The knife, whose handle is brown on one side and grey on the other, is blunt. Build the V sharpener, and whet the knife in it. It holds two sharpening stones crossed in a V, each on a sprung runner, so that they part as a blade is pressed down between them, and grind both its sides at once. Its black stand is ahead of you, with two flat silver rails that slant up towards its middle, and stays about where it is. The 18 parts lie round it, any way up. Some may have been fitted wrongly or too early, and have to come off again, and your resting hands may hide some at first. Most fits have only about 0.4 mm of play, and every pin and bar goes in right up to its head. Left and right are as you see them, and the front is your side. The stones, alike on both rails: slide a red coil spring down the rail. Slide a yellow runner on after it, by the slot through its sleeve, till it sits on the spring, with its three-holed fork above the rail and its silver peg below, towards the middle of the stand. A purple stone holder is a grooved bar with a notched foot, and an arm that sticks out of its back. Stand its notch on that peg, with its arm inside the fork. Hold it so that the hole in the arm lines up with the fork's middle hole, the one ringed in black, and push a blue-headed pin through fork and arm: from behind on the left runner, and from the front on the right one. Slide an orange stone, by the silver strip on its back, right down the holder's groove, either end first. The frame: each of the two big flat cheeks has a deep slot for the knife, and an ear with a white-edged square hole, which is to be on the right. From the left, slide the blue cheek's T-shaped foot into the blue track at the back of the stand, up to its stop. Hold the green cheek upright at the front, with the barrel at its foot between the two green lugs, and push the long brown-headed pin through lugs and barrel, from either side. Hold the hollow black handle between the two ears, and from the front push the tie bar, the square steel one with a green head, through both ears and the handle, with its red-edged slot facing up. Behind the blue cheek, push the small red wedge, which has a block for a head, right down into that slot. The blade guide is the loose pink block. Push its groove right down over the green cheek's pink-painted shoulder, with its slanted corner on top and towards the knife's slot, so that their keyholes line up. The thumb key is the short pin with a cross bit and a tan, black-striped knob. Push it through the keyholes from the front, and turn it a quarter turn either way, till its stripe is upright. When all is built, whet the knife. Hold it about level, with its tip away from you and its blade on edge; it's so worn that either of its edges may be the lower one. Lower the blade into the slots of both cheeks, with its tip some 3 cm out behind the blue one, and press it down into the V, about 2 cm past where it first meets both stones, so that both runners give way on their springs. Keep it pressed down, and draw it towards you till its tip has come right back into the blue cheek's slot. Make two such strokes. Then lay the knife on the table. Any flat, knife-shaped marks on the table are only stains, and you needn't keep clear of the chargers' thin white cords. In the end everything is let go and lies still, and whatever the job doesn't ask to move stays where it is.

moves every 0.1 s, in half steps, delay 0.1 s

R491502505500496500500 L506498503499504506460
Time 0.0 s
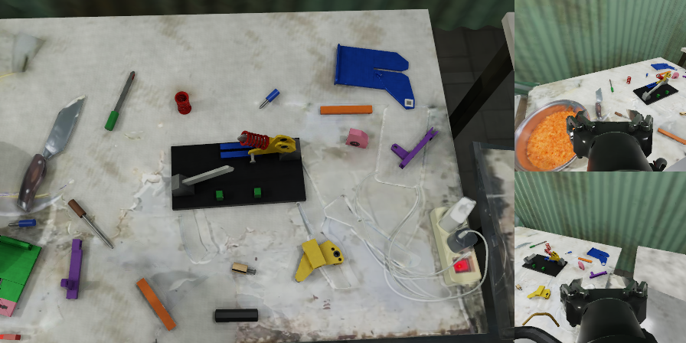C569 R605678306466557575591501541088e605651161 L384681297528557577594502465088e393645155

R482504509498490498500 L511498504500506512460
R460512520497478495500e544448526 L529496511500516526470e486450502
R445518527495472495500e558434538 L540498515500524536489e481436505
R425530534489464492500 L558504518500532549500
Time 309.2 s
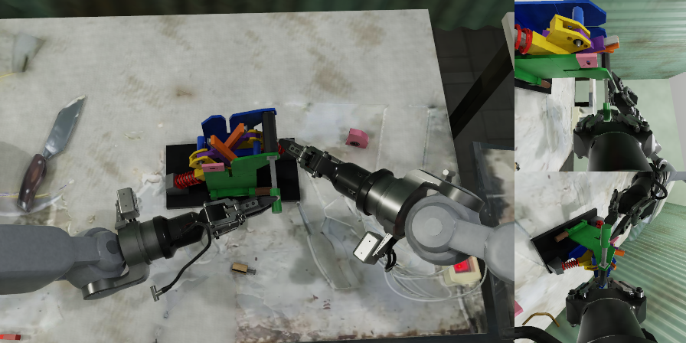C569 R508706343435545561439421492014e630632257 L510707319595498532498400498016e384636282

R488456522523450447500e490478525
R487468530525448447500e480482545
R484472536525446451500
R482482533522440455500
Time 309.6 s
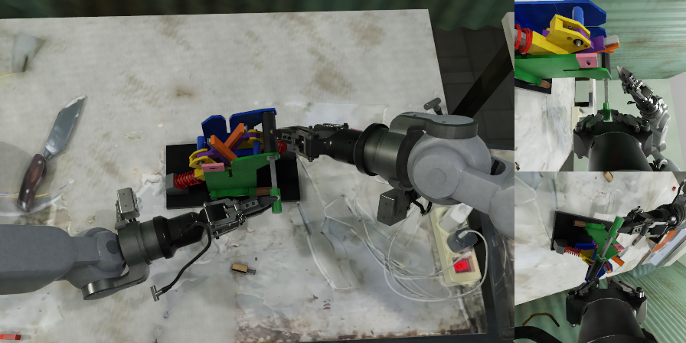C569 R506701345435562544424452455014e627626264 L510707319595498532498400498016e384636282

R481484537524438457500
R483494540521436463500
R479502537518434465500
R483512540518434469500
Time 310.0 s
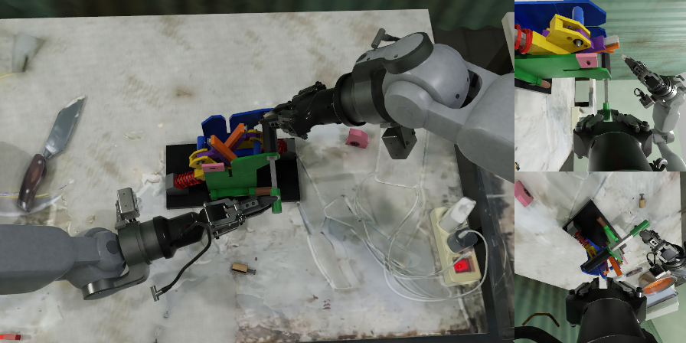C569 R502700350439576523447482417014e616618279 L510707319595498532498400498016e384636282

R479516537515434472500
R484526534512444480500
R483530530509450485500
R488536520506466491500
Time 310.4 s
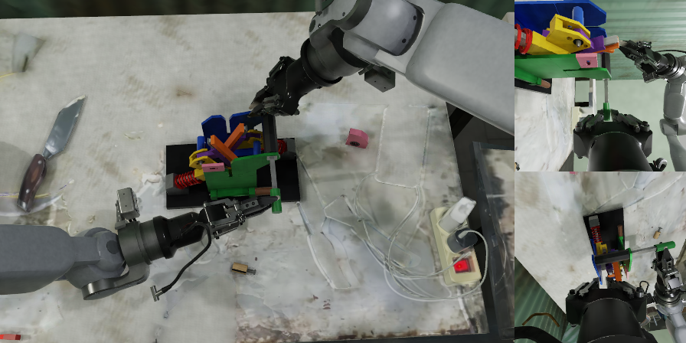C569 R498704355446584504489497401014e600611294 L510707319595498532498400498016e384636282

R485536514503480494500
R485540504501492496500
R478542500
R482534499
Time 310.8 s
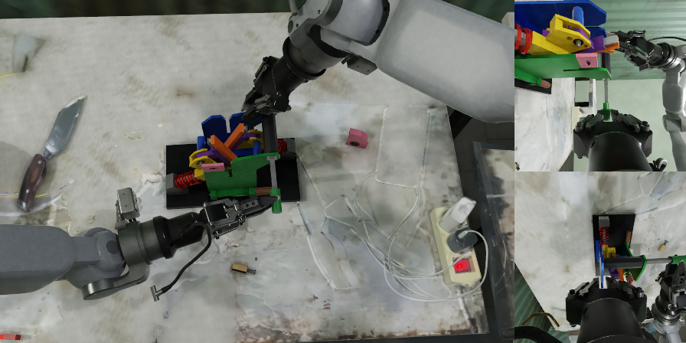C569 R495712357450586499502500400014e591612300 L510707319595498532498400498016e384636282

R486526498
R492512501500500500487
R496504499500500500487
R498500502500500502493
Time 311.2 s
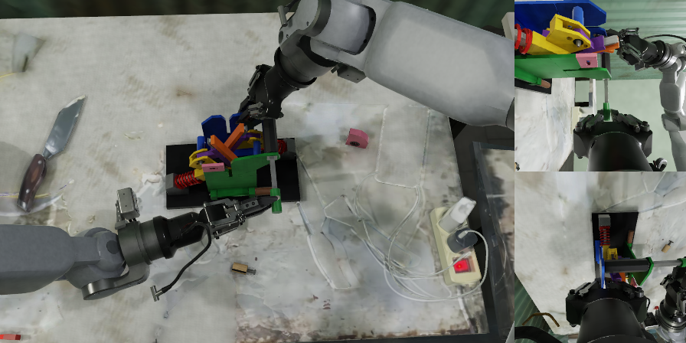C569 R493716357450587499502499400006e589615301 L510707319595498532498400498016e384636282

hold
hold
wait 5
L501498508
L499498516
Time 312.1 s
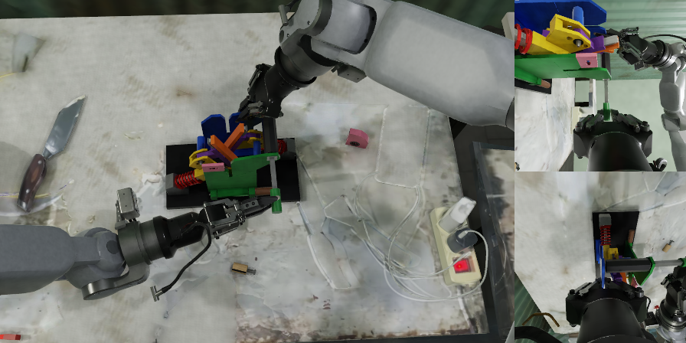C569 R492716357449586499502499400005e589615301 L510707319595498532498400498016e384636282

L498498526500502500490
L497498532
L496498534502502500490
L497498532502504500490
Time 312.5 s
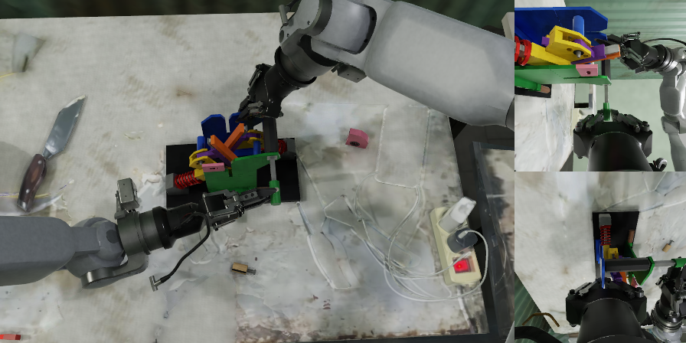C569 R492716357449586499502499400005e589615301 L510707323595498531498400499016e385636283

L497498528
L498498522e498504498
L499498516e495506495
L499498516
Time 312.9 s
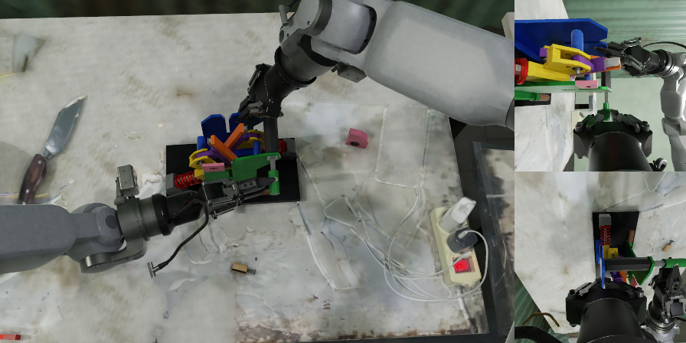C569 R492716357449586499502499400005e589615301 L509707327596498529498400499016e386636284

L500498514
L500498512
L501498508
L501498508
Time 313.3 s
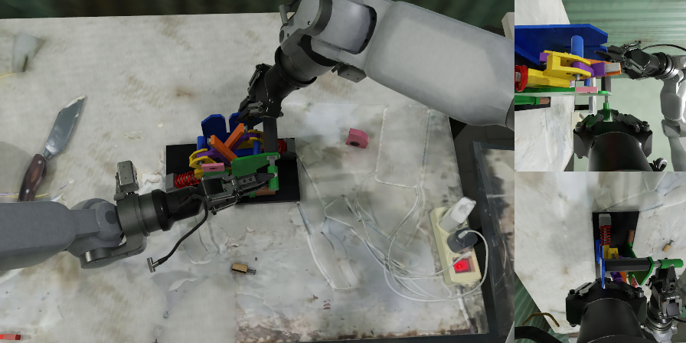C569 R492716357449586499502499400005e589615301 L509707329596498529498400499016e386637284

L501498506
L501498506
L501498506
L501498506
L501498506
L499498506
L499498504
L499498504
L499498504
L499498504
L499498504
L499498504
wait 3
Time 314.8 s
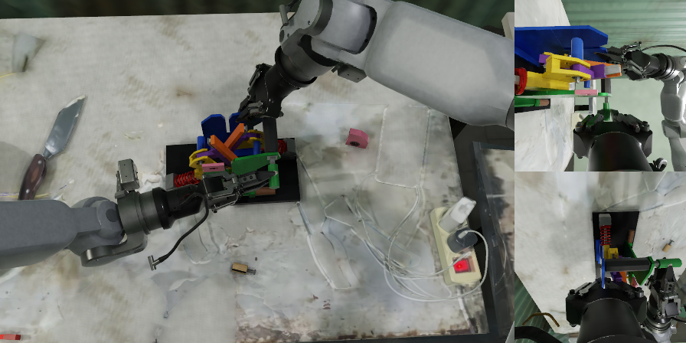C569 R492716357449586499502499400005e589615301 L509707330596498529498400498016e386637284

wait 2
R501500496 L500500502
R503500494 L499500506
R503500494 L500500510
R503500496 L500500514
R503500496 L500500512
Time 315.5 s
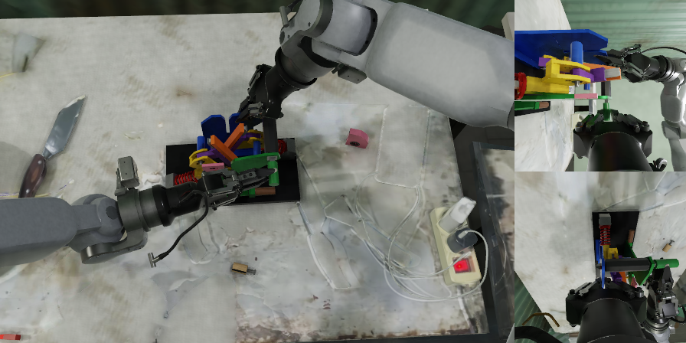C569 R492716357449586499502500400005e590615301 L509707331596498529498400498016e387637284

R503500496 L500500510502498500490
R503500496 L500500510
R503500496 L500500510
R503500496 L501500508
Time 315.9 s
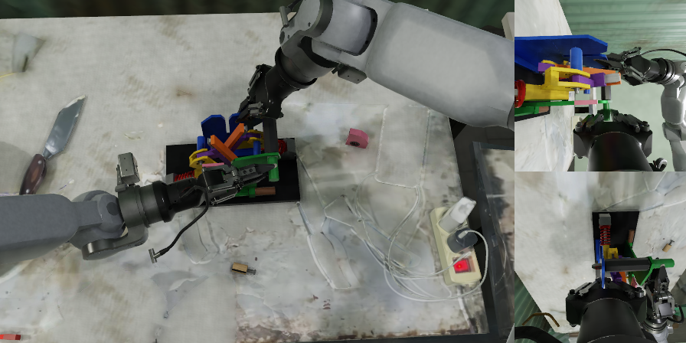C569 R492716357449586499502500400005e590615301 L509707333595498530498400498016e387637285

R501500496 L499500508
R501500496 L499500508
L499498508
L499498508
L499500508
L499500508
L499498508
L499498508
L499500508
L499500508
L499498508
L499498508
R499500496498500500514 L499500504500500500514
R499500496498500500509 L500500500500500500509
R498500498500500500506 L500500502500500500506
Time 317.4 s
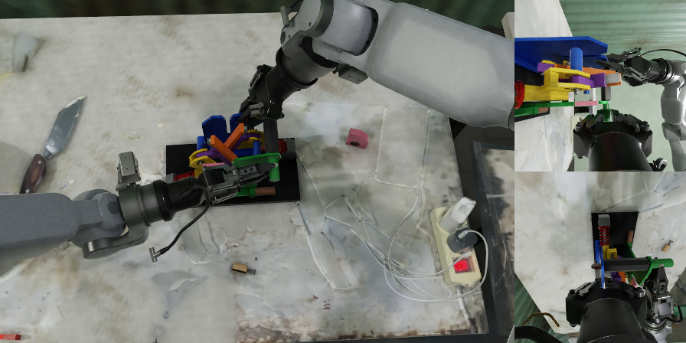C569 R493716356449586498502499400010e590615301 L509707333595497530498400497020e387637285

R501498506 L501506492
R501498508 L501506492
R501498508 L501506492
R501498508 L501506492
R501498508 L501506492
R501498508 L501506494
R501498506 L501504494
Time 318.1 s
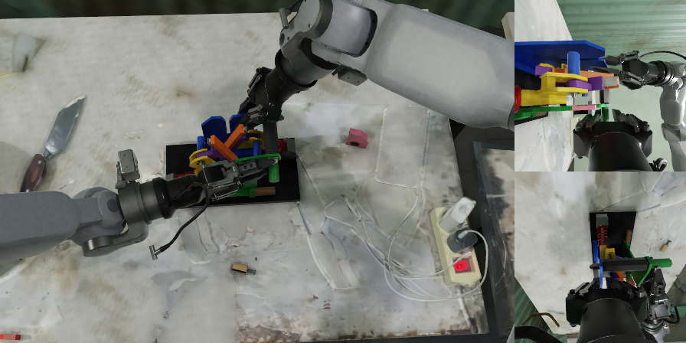C569 R493716356449586498502498400013e590615301 L509706334595497530498400497024e387637285

R501498506 L501504496
R501498504 L501504496
R501498504 L501504496
R501498504 L501504496
R501498504 L501504496
R501498504
R499498504
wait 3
R506490503 L487500496
R512482502 L473500491
R516474501 L453500490504498503507
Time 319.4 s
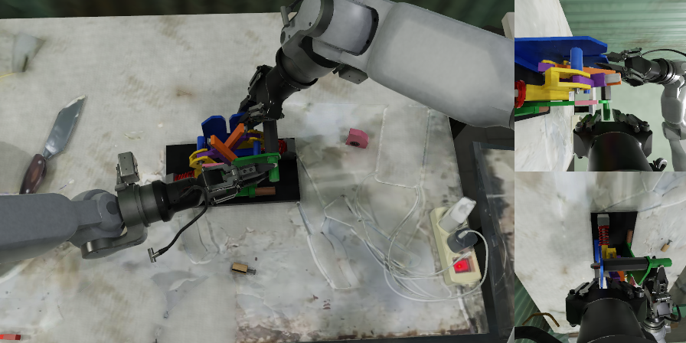C569 R493715357449586499502499400013e590614301 L508707332596497529498400498024e386636284

R517472497 L442500486507498507507
R519470497 L425504477515498521505
R519470497 L416506467523500532500
R522456500499498504500 L407504462528502539500
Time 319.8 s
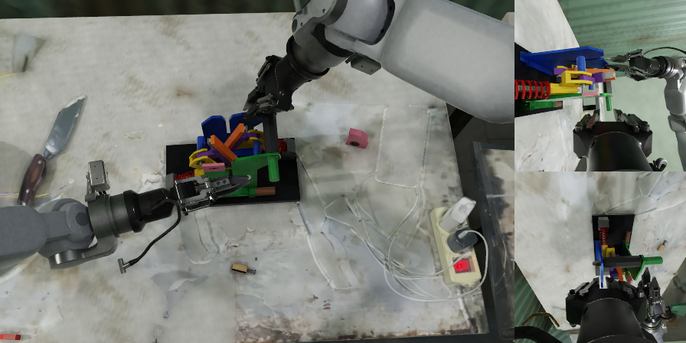C569 R497709357449586499501499400013e593611298 L496709327596506529509401490029e379631275

R526440500499496506500 L402502455531504542500
R534412506502496511500 L402500455531508544500e438450374
R533388508503494517500 L404502455531510544500e443468358
R531386507503494521500e542496469 L405498460531512542500
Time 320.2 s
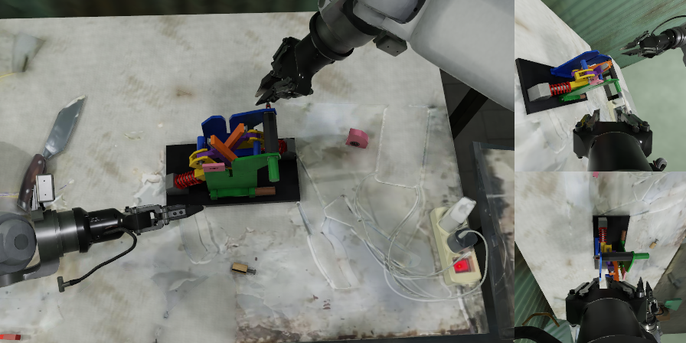C569 R502695357444583497505500400013e598607294 L476713317591531527539414468029e367620254

R525394508503492521500e533504475 L406500456531514544500
R519416507501494516500 L410500458529518544500
R513434506502496514500 L416496459529520542500
R507454505502496511500 L417496465530522540500
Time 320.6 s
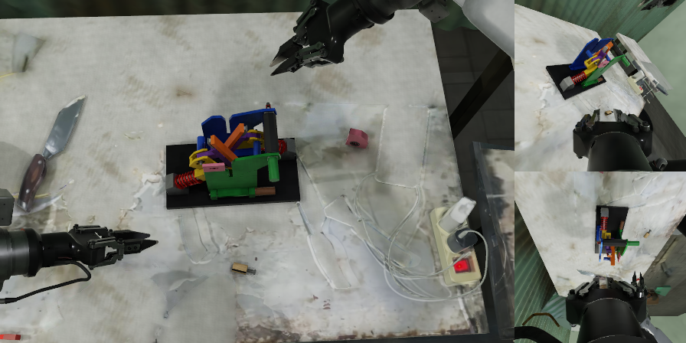C569 R506675358434575495509502400013e604606289 L455717304580556522558439446029e360626221

R508472503501498506500 L418492470530524540500
R502486500 L413498465525528541500e518510430
R502494498 L412506455521530542500e513484445
L411514450517534543500
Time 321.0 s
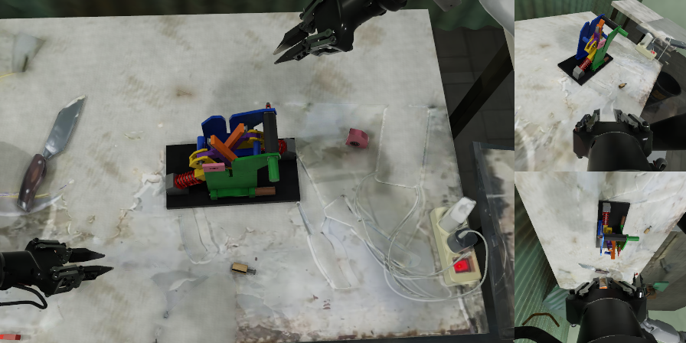C569 R507670359431572495510503401013e605606288 L437719296563575519558470424029e364642198

L416516447513536543500
L415518449511538542500
L417520449509538540500
L415524449505540539500
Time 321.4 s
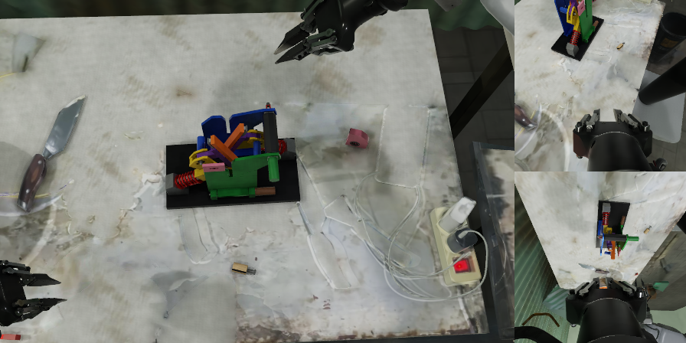C569 R507670359431572495510503401013e605606288 L418723285540591513540495409029e366638190

L418526447501542541500e505466481
L425530453500540536500e502464490
L435534454496538534500
L448532463496530526500
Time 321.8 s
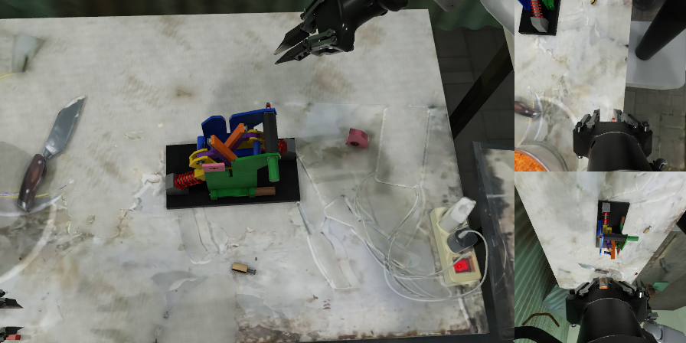C569 R507670359431572495511503401013e605606288 L401729276516599506511504401029e367633186

Re496488499 L464528472495524519500
Re496488499 L475522481496516513500
L488518488497510508500
R498502502 L495510495
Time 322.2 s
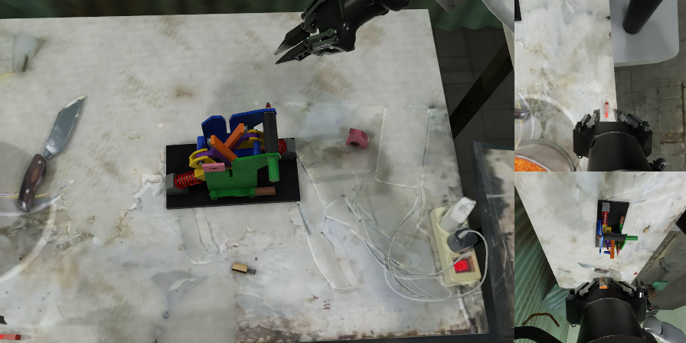C569 R508670359431572495511503401013e605604287 L394734271503600502495502400029e367630187

R498502502 L500504498
hold
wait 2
L500510500
L500520500
